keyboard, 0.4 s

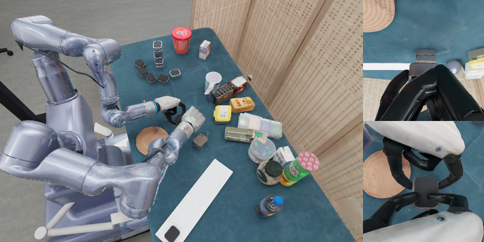R 3 785 497, -46 81 37, 63 0 78, 13, tips 10 99 108, -3 114 140, -13 80 91, -31 83 85, -46 81 73. L -12 805 513, 54 72 -43, 62 0 78, 46, tips 13 93 120, 31 132 139, 33 73 86, 42 80 64, 57 79 56. Camera 907, 0 85 53, 100 0 0

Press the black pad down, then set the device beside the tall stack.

R> d9 r4 s7 e3 z41 thumb -1 -2 6 index 0 7 3 L> a27 w48 e1 x21
